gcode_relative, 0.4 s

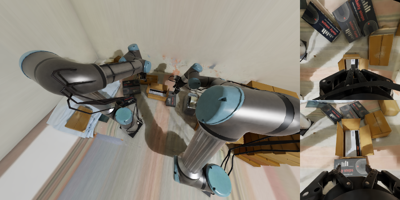R 500 128 123, -8 35 -93, 94 33 4, 87. L 401 400 201, 12 -23 -97, 94 33 4, 1. Camera -124 2 760, 50 33 -80, 55 -84 0

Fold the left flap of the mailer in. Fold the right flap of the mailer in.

T1 G91 G1 X0.2 Y0.9 Z0.2 A0.0 B0.0 C0.0 S46.1
T2 G91 G1 X-2.3 Y3.0 Z-23.5 A0.0 B-0.1 C0.4 S0.2
